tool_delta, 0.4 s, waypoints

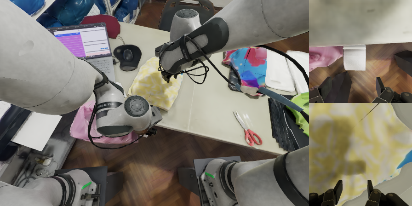R 115 622 428, 1 100 -2, 84 1 55, 49. L -39 707 150, 0 100 0, 95 0 -30, 80. Camera 717, 3 91 41, 100 -3 0

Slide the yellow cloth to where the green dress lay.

R518503505499502502500 L500500501500500500499
